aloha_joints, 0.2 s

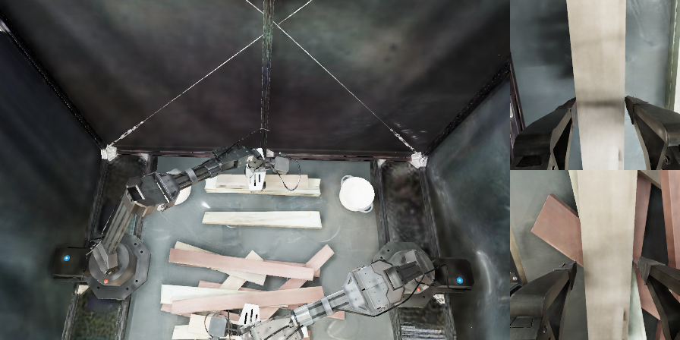R joints 22 36 -16 -9 57 34, -187 51 52, 2 25 -97, 99 -12 -1, 62. L joints 36 37 -19 -8 62 39, 301 5 64, 0 -23 -97, -100 -1 0, 50. Camera -190 11 1251, 41 1 -91, 3 -100 0
[0.624, 0.641, -0.329, -0.139, 1.083, 0.672, 0.79, 0.392, 0.628, -0.273, -0.163, 0.998, 0.589, 0.99]

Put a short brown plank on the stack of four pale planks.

[0.624, 0.641, -0.329, -0.139, 1.083, 0.670, 0.63, 0.391, 0.628, -0.273, -0.163, 0.998, 0.589, 0.96]
